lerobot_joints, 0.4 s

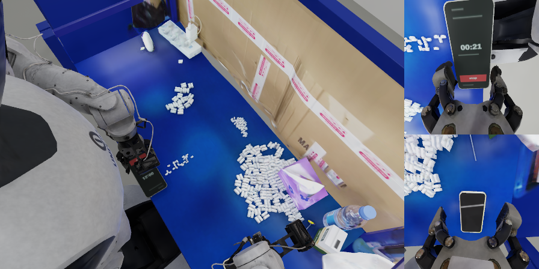R joints -96 -60 87 -119 -66 23 80, 337 -306 50, 35 -3 -94, -11 -99 -1, 119. L joints 86 -39 -43 -124 68 -38 -56, 164 139 23, -4 -35 -94, -100 5 3, 79. Camera 171 -218 855, 24 36 -90, 83 -55 0
{"right_j1.pos": -96.1, "right_j2.pos": -59.6, "right_j3.pos": 86.8, "right_j4.pos": -118.5, "right_j5.pos": -66.3, "right_j6.pos": 23.4, "right_j7.pos": 79.6, "right_grip.pos": 99, "left_j1.pos": 86.3, "left_j2.pos": -38.8, "left_j3.pos": -43.4, "left_j4.pos": -123.7, "left_j5.pos": 68.1, "left_j6.pos": -38.1, "left_j7.pos": -56.1, "left_grip.pos": 66}

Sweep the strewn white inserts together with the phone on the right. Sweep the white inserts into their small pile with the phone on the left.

{"right_j1.pos": -94.2, "right_j2.pos": -52.2, "right_j3.pos": 86.2, "right_j4.pos": -124.0, "right_j5.pos": -61.8, "right_j6.pos": 29.2, "right_j7.pos": 83.6, "right_grip.pos": 100, "left_j1.pos": 85.1, "left_j2.pos": -38.3, "left_j3.pos": -41.8, "left_j4.pos": -123.6, "left_j5.pos": 68.4, "left_j6.pos": -37.6, "left_j7.pos": -55.4, "left_grip.pos": 32}
